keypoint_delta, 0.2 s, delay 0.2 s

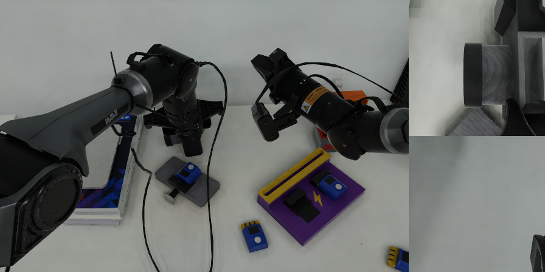R 83 380 525, -56 1 83, -32 -92 -21, 0. L -53 498 476, 4 93 36, 99 -9 13, 38. Camera 581, -3 74 67, 100 4 0

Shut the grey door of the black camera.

R500500500500500500500500500 L505512506475500507506490520
